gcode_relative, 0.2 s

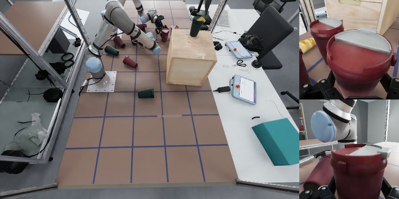R 289 155 97, -71 69 -9, 70 72 0, 78. L 632 213 93, 46 -78 -42, -86 -51 0, 78. Camera 422 -1121 993, 2 48 -87, 100 -2 1

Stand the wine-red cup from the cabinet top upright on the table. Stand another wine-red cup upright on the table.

T1 G91 G1 X0.1 Y-0.3 Z0.1 A0.0 B0.0 C0.0 S37.7
T2 G91 G1 X0.0 Y0.0 Z0.0 A0.0 B0.0 C0.0 S38.3
